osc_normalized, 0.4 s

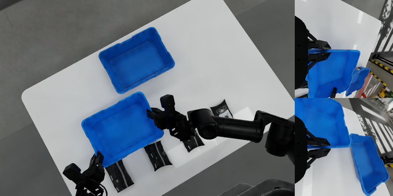R 450 52 83, 56 29 -78, -2 -93 -36, 11. L 390 351 94, 55 -29 -78, 1 -94 35, 12. Camera 365 109 1167, 13 -7 -99, -48 -87 0

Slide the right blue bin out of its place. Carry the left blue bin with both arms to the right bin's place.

[0.001, -0.360, 0.046, 0.000, 0.000, 0.003, 1.00, -0.001, -0.355, 0.051, 0.000, -0.001, 0.000, 1.00]
